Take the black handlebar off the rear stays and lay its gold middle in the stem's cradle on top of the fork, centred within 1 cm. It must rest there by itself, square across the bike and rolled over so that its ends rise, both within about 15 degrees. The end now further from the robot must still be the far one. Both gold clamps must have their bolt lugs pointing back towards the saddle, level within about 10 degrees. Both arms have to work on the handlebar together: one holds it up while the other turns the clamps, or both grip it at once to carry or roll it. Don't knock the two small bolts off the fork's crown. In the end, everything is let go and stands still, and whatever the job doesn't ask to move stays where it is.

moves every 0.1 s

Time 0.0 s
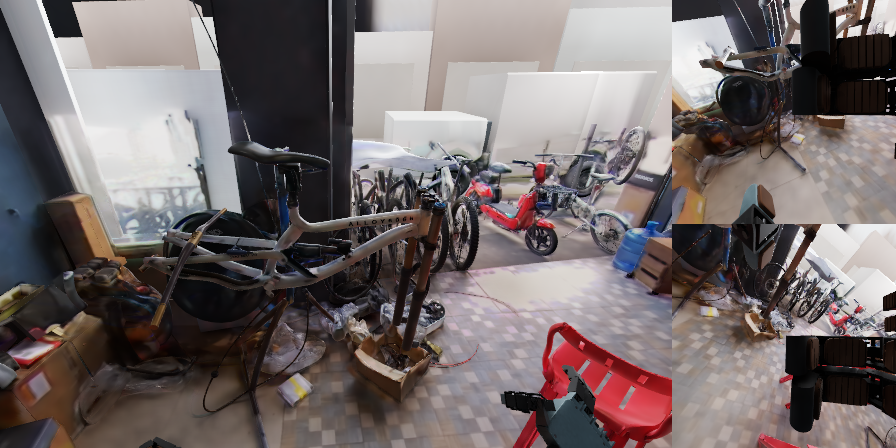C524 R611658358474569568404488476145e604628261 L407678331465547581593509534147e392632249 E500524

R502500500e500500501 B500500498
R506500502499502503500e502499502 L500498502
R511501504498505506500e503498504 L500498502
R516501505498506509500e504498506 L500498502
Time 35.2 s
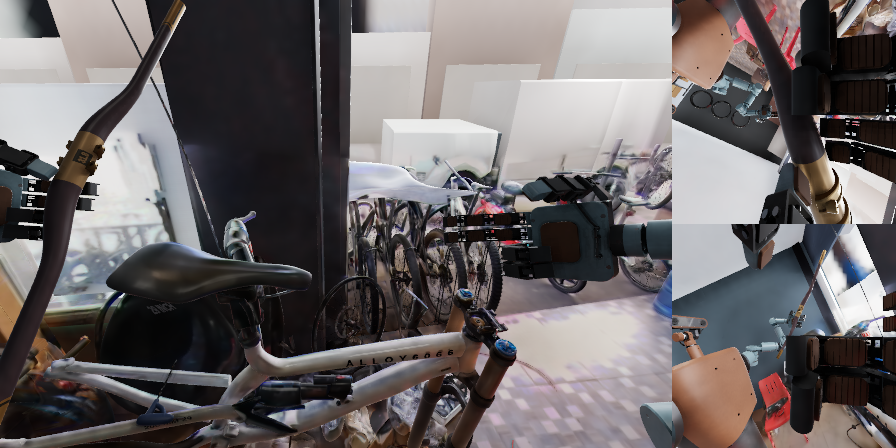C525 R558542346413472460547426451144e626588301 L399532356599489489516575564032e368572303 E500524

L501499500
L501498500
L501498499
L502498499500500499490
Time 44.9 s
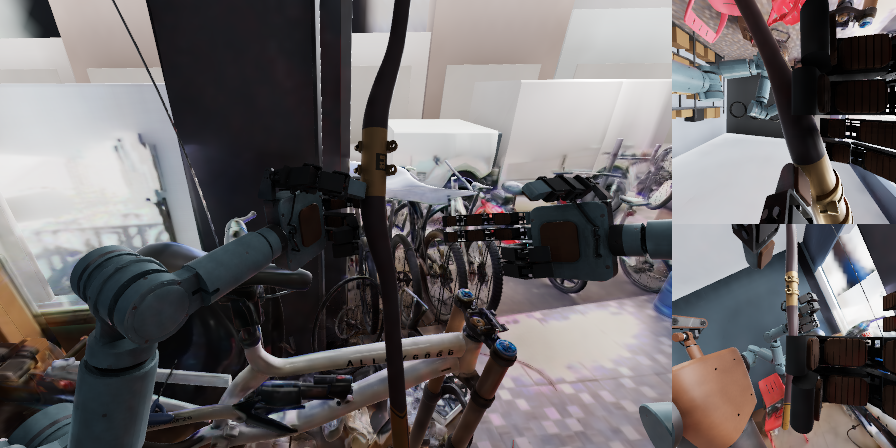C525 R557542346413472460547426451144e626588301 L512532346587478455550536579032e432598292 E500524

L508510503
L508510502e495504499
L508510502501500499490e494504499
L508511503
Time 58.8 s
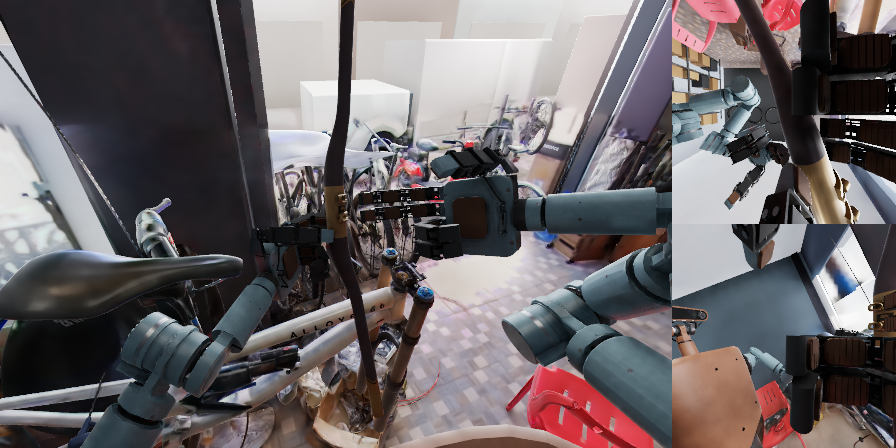C532 R524546334423469445557428461145e595592328 L500576358595479478528534590032e423613261 E485531

R494499498
R495499498
R495499499
R495499499
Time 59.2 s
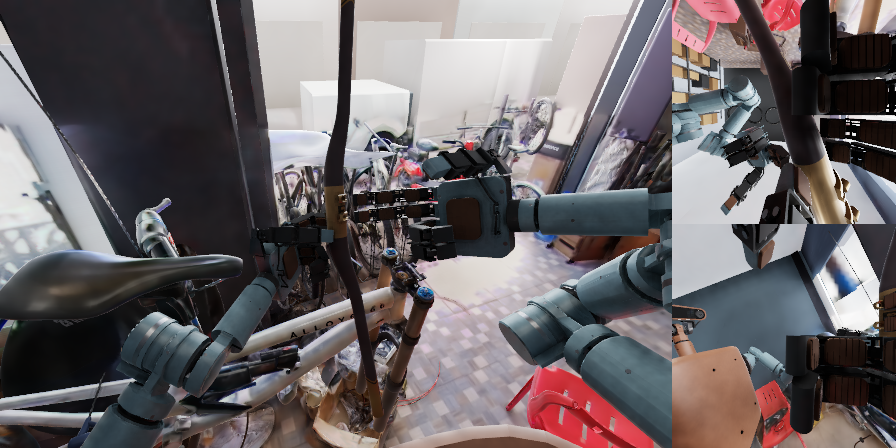C532 R522546334423469445557428461145e594591328 L500576358595479478528534590032e423613261 E485531

R497499499e491501499
R497500499e491502499
R496500500
R497500500
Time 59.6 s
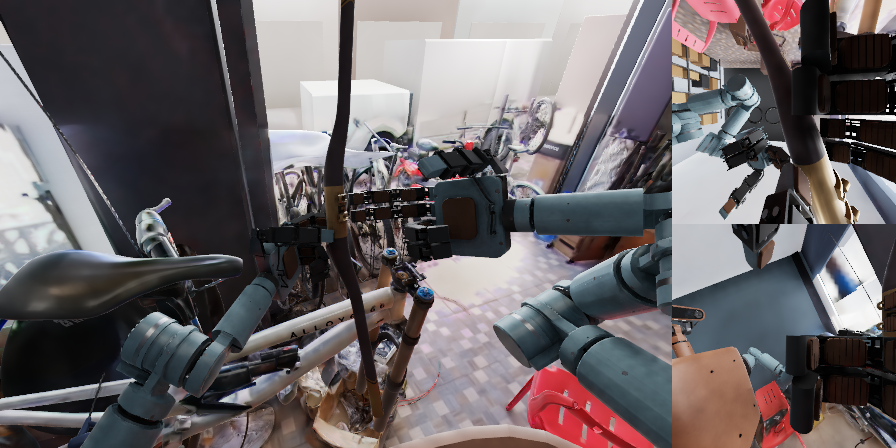C532 R520546334423469445557428461145e591592328 L500576358595479478528534590032e423613261 E485531

R498500500
R498500500
R497500500
R497499501
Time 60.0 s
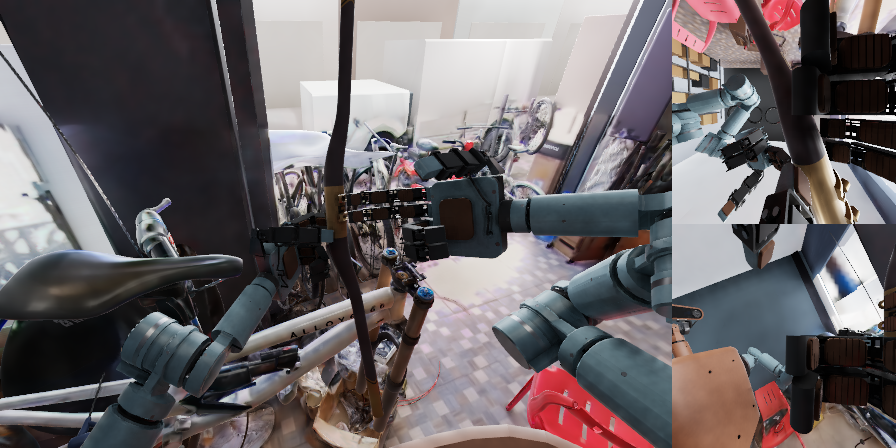C532 R519546334423469445557428461145e590592328 L500576358595479478528534590032e423613261 E485531

R498499501
R498500500e492502498
R498500500e491502498
R497500500
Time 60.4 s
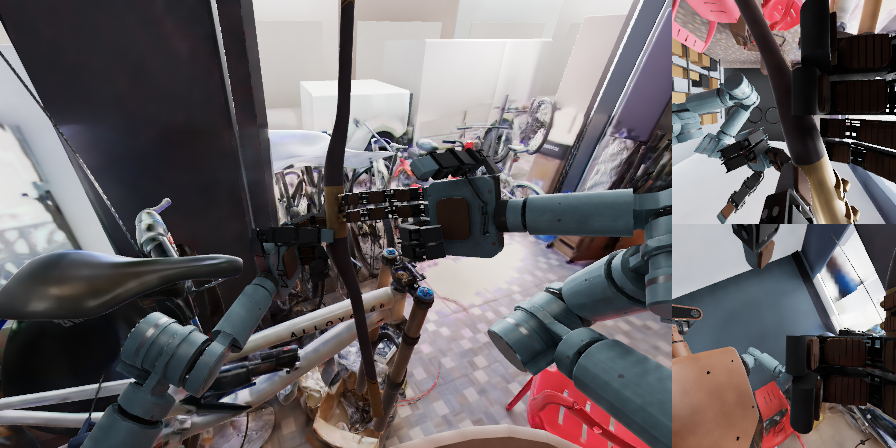C532 R518546334423469445557428461145e588592328 L500576358595479478528534590032e423613261 E485531

hold
hold
R498499501
R497499501
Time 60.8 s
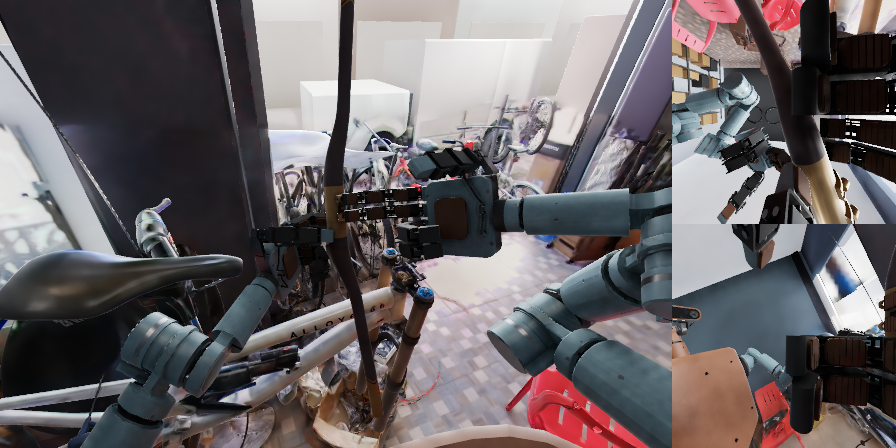C532 R518546334423468445557428461145e588593328 L500576358595479478528534590032e423613261 E485531

hold
hold
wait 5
R499501500
R498501500499501500500
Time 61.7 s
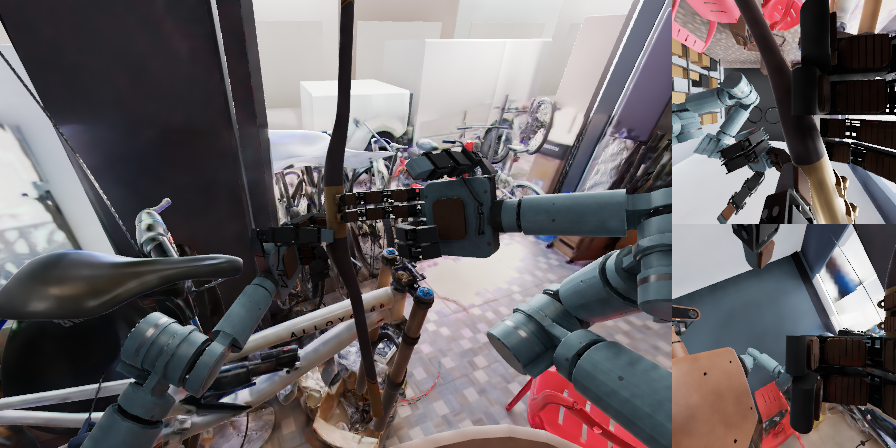C532 R517547334422468445557428461145e588593327 L500576358595479478528534590032e423613261 E485531

hold
hold
R505499499
R509498499
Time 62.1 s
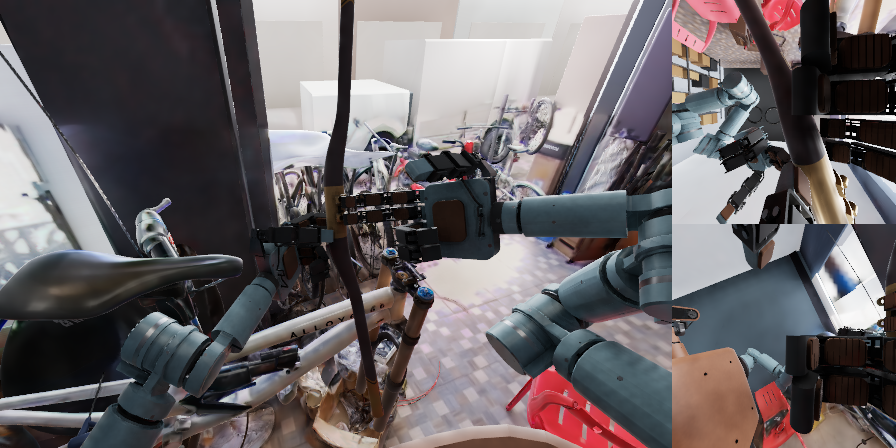C532 R518547334422468446557427462145e587593327 L500576358595479478528534590032e423613261 E485531

R510498499
R509498498
R507498499
R504498500
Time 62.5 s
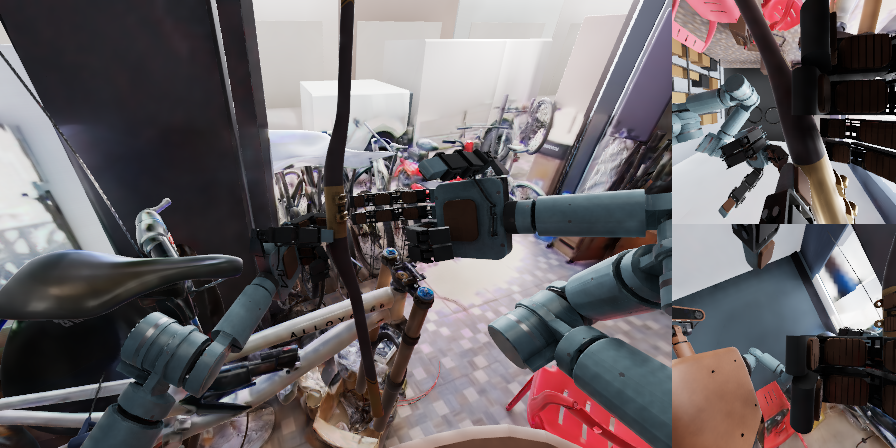C532 R521547333423468445557427462145e589592328 L500576358595479478528534590032e423613261 E485531

R504499501
R506500501
R506500502
R505500502e511501500
